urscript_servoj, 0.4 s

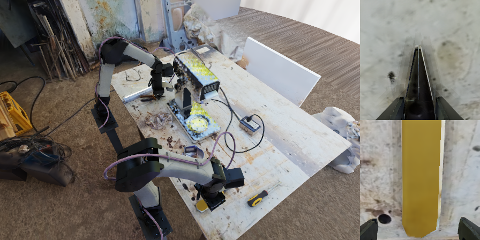R joints -23 83 47 -51 -1 -23, 215 -400 65, 5 -1 -100, 0 -100 1, 60. L joints -4 115 73 -50 0 14, 344 288 19, -4 0 -100, -30 -95 1, 23. Camera -10 -547 841, 34 55 -76, 85 -53 0
servoj([-0.4074, 1.4573, 0.8197, -0.8909, -0.0126, -0.4059]) # right
rq_move(83) # right
servoj([-0.0621, 2.0100, 1.2716, -0.8717, 0.0058, 0.2435]) # left
rq_move(190) # left

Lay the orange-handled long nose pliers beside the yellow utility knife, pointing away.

servoj([-0.3861, 1.0371, 0.8449, -1.0189, -0.4845, -0.3562]) # right
rq_move(74) # right
servoj([0.0071, 1.4823, 1.1053, -0.9625, 0.2984, 0.2605]) # left
rq_move(255) # left
